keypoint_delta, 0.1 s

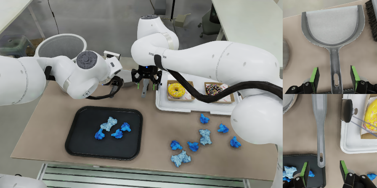R 23 697 587, -2 99 -16, 100 0 -10, 68. L -145 712 624, 10 88 46, 98 0 -22, 69. Camera 823, 0 79 62, 100 0 0

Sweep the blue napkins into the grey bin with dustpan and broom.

R492501505496500497505500493 L502500503495500502503500497
